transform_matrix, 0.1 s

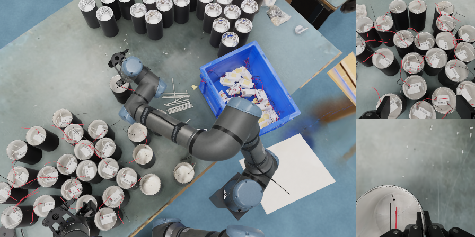R 761 -185 174, 34 1 -94, 5 -100 1, 6. L 371 295 434, 47 2 -88, 2 -100 -2, 88. Camera 160 15 1482, 21 -19 -96, -66 -75 0
right matrix: 0.938 0.053 0.342 0.761 0.051 -0.999 0.012 -0.185 0.342 0.006 -0.940 0.174; gripper: 0.006
left matrix: 0.883 0.017 0.470 0.371 0.007 -1.000 0.023 0.295 0.470 -0.017 -0.882 0.434; gripper: 0.088

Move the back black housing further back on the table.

right matrix: 0.940 0.053 0.337 0.799 0.052 -0.999 0.012 -0.191 0.337 0.006 -0.942 0.153; gripper: 0.000
